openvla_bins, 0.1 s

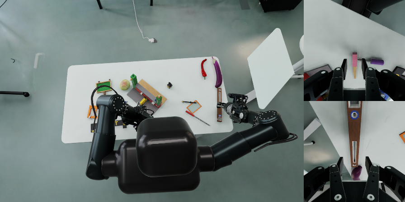R 481 19 1177, 7 -20 98, -99 -11 4, 50. L -50 153 1171, -3 20 98, -89 44 -12, 32. Camera 1214, -1 -31 -95

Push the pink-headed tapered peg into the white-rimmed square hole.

128 128 128 128 128 129 147 128 130 132 128 128 128 94
